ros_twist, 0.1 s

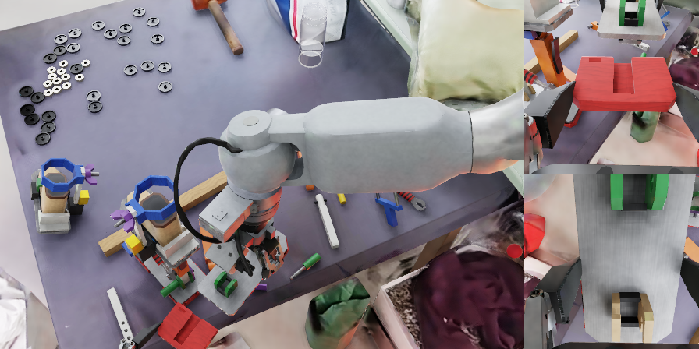R 456 -79 187, -3 9 -100, 88 47 1, 76. L 386 64 183, 49 -80 -34, -86 -52 -1, 80. Camera 107 52 1030, 50 -23 -84, -42 -91 0

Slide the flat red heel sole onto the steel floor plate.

right_twist: {linear: {x: -0.002, y: 0.020, z: 0.021}, angular: {x: -0.03, y: -0.01, z: 0.05}}
right_gripper: {position: 0.062}
left_twist: {linear: {x: -0.017, y: -0.010, z: 0.016}, angular: {x: 0.01, y: 0.00, z: -0.03}}
left_gripper: {position: 0.066}
